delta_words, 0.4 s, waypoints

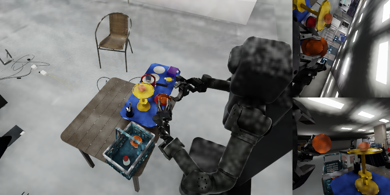R 163 838 754, -85 0 -52, 6 99 -9, 107. L 105 831 695, 3 -27 96, 90 -40 -14, 47. Camera 1192, 0 75 66, 100 0 0

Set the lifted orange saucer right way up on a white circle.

R left 65 up 5 near 37 tipaway 0 L right 0 tipaway 0 close 46
